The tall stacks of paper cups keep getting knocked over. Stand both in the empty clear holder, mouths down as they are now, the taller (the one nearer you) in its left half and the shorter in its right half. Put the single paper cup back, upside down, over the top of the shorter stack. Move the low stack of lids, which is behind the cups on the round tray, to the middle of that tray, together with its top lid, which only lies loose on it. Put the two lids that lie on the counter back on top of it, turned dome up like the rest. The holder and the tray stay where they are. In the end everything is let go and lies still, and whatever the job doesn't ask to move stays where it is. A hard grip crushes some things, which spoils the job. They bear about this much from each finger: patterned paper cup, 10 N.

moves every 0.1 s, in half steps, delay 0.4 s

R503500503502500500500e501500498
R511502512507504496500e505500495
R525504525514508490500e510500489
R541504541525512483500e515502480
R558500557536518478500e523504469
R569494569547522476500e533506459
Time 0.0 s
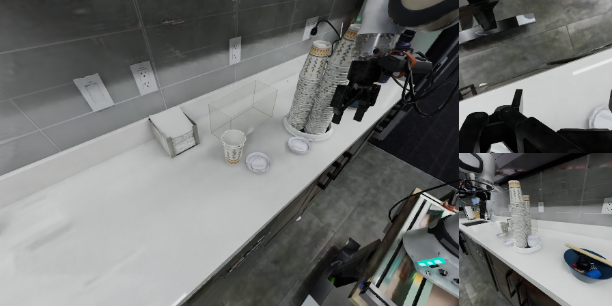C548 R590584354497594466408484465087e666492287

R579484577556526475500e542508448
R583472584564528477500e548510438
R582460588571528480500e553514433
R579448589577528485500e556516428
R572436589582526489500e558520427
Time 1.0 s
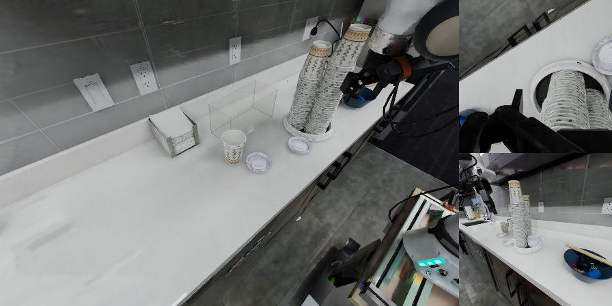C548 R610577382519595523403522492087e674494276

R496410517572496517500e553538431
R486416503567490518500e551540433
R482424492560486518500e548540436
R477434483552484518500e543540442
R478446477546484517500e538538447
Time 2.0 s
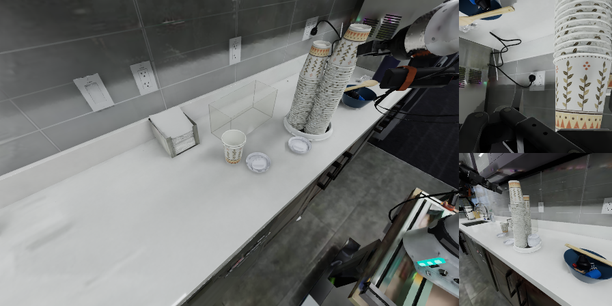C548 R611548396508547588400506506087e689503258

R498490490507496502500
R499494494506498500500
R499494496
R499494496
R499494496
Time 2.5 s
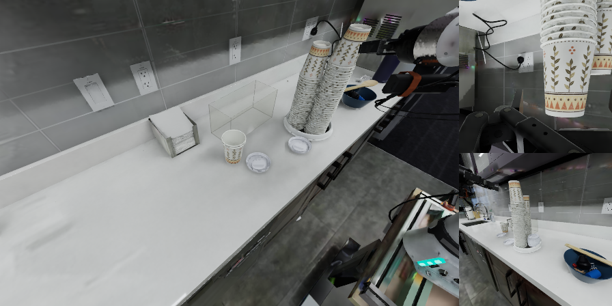C548 R608544393500538593400500500087e692507254

R499494496
R499496496
hold
hold
hold
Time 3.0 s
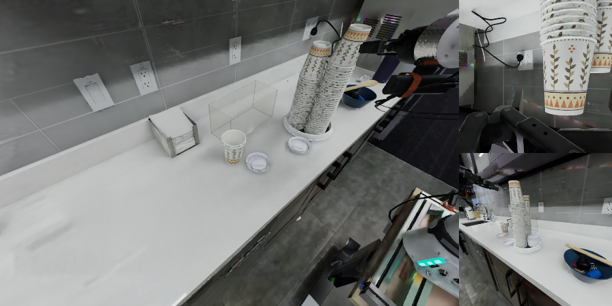C548 R608544393500536593400501500087e692507253

hold
hold
hold
R494504526503498503500
R489508552505498505500
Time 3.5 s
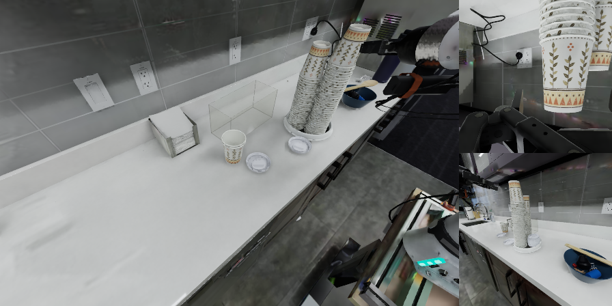C548 R608543392499535594400500499087e692507253

R485514580508498508500
R481518602506498509500
R477518605504498509500
R474516602501498506500
R476512591
R479508580499498504500
R483504570
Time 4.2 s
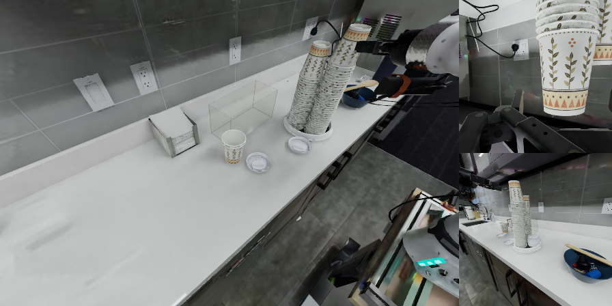C548 R607544399497529596400497497087e687504256

R487502553
R491502546
R492500541
R494500541
R496500540
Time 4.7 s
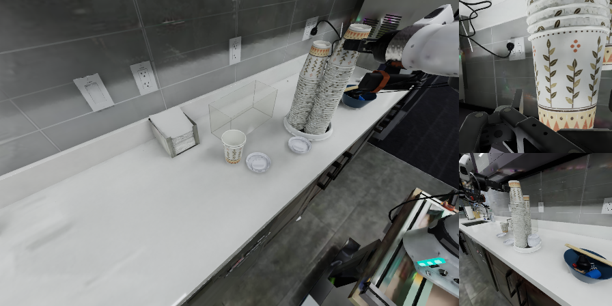C548 R605547411495527596400494496087e680497267

R496500540
R495500538
R494500534
R495498528
R496498524
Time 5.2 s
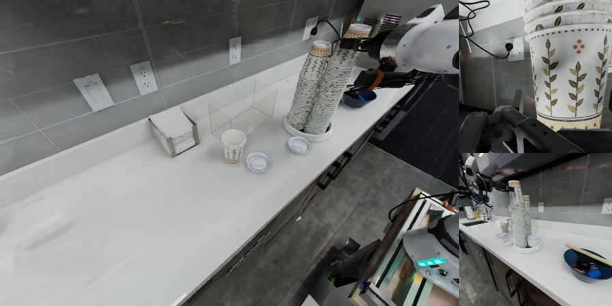C548 R604547415495527596400494496087e677496271

R497496519
R497496519
R499496519
R498498517
R497500511
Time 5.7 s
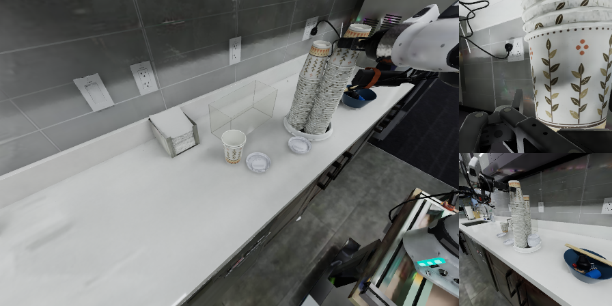C548 R604548418495528596400494496087e676495273

R495502505
hold
hold
hold
R499498496
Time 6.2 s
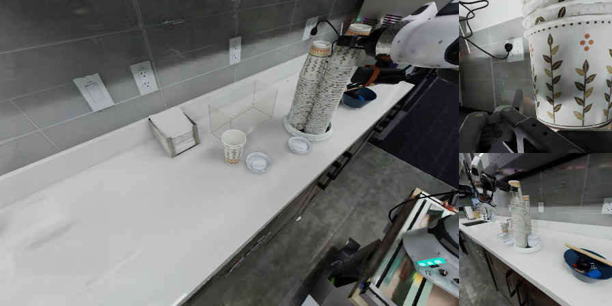C548 R604547420495528596400494496087e675494275

R499498496
R499498496
R499498496
R501498496
R501498498
R501498498
R503498497
R503498497502500500460
R503498497502500500460
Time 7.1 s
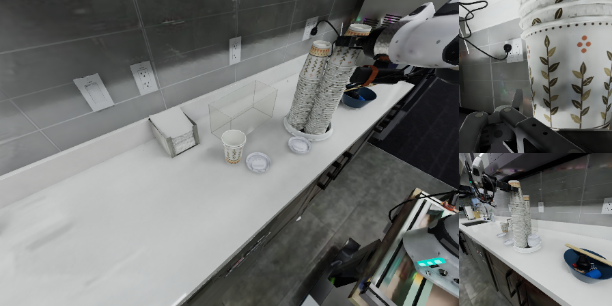C548 R603548420494528596400494496087e675494276

R503498497502500500460
R503500497500502500460
R503502497500502500460
R504502499500502500460
R504502499500502500460
R504502499500502500460
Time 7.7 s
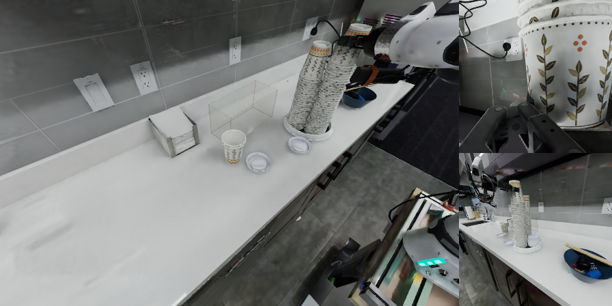C548 R603547420494528596400494496064e675494276

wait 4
R504478499
R504452499
R504412484
R504372468501496498490
R497346439504492499490
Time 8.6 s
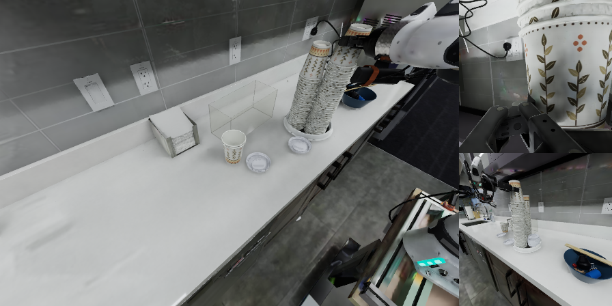C548 R603547420494527596400494496063e676494275

R490338412506486499490
R487376425506486499490
R471388421506482499490
R455394421505480497490
R421390425503474497490
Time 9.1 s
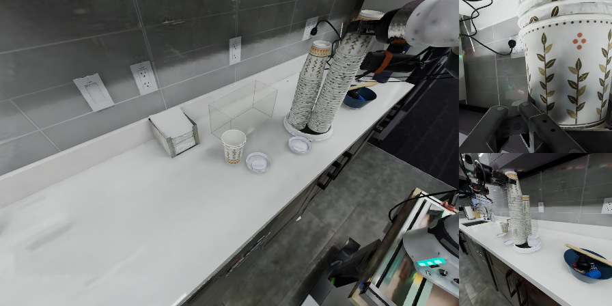C548 R605536416496530595400493498063e680496270

R397384429505470497490
R390394450505474497490
R392408472507478496490
R392420488507480496490
R416438503505486497490
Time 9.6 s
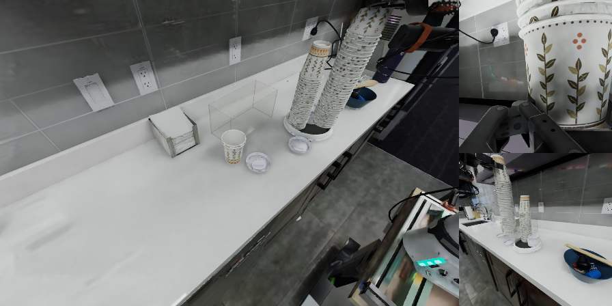C548 R598519402485529594401492487063e688502261

R410446513506486499490
R402450519506486499490
R386448521508484500490
R399450517509484502490
R394454523509484504490
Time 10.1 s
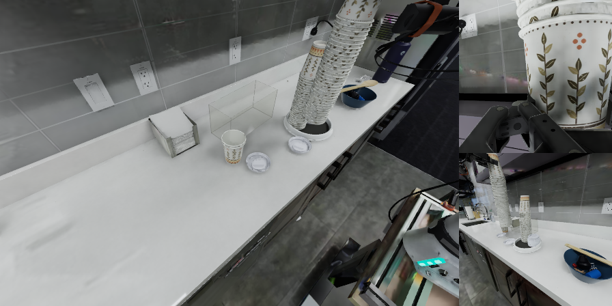C548 R582510395474528592403492475063e689501265

R390456528509484504490
R382456530512484505490
R400458528511486503490
R394460531512486505490
R391460534512486505490
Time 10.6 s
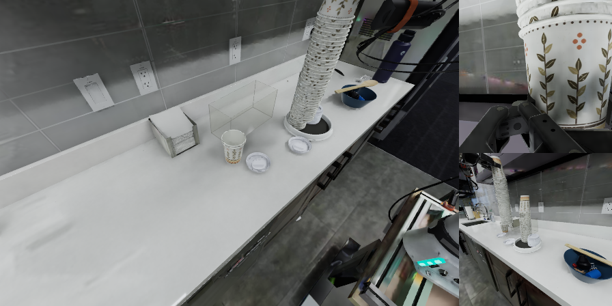C548 R569509396469528591405494470063e682497271

R383458534512484505490
R403460531510486506490
R399460532510486506490
R393460534510486506490
R396460531510486506490
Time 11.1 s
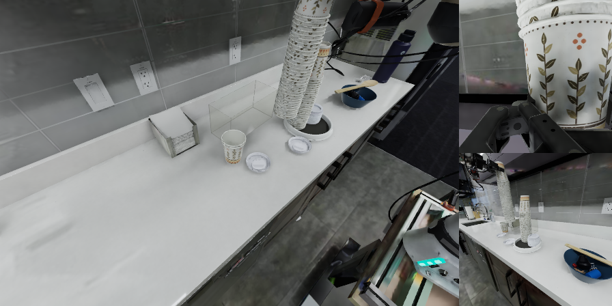C548 R555508399464525590407494465063e673494279

R389462533510486506490
R383464536509486504490
R407464530509488504490
R405464531507488504490
R405462531508490506490
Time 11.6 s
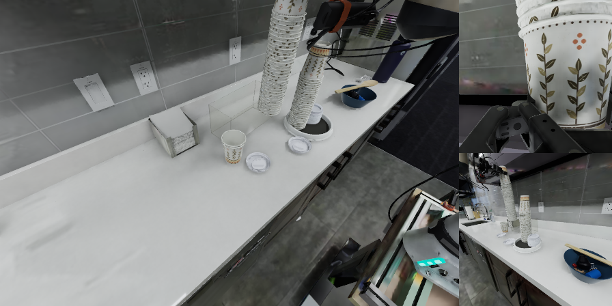C548 R540508402460523589408494460063e664492287

R420462525508490506490
R420462525508492506490
R425464523507492504490
R427462523509492504490
R435462521509494504490
